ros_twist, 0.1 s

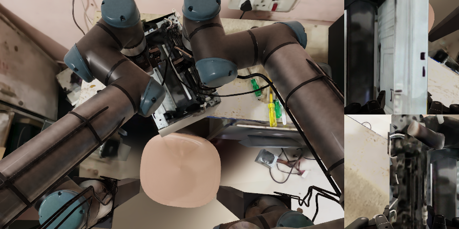R 463 -10 163, -2 -1 -100, -50 87 0, 58. L 444 157 147, -2 0 -100, -49 87 1, 62. Camera 146 15 893, 21 4 -98, 9 -100 -2

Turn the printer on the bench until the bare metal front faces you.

right_twist: {linear: {x: 0.042, y: 0.004, z: 0.048}, angular: {x: 0.00, y: -0.03, z: 0.36}}
right_gripper: {position: 0.018}
left_twist: {linear: {x: -0.015, y: -0.006, z: 0.048}, angular: {x: 0.01, y: -0.03, z: 0.32}}
left_gripper: {position: 0.021}
